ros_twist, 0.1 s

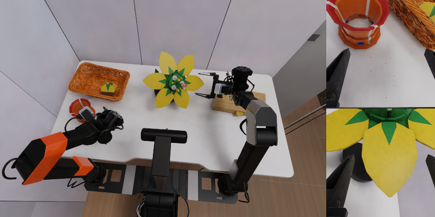R 399 -139 194, 17 98 -14, 74 -4 67, 88. L 238 332 108, 69 52 -51, 68 -71 20, 96. Camera -106 -4 889, 46 2 -89, 8 -100 1

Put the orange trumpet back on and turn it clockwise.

right_twist: {linear: {x: -0.006, y: -0.001, z: 0.001}, angular: {x: 0.01, y: 0.03, z: 0.02}}
right_gripper: {position: 0.089}
left_twist: {linear: {x: -0.018, y: 0.084, z: -0.038}, angular: {x: 0.37, y: 0.25, z: 0.17}}
left_gripper: {position: 0.097}
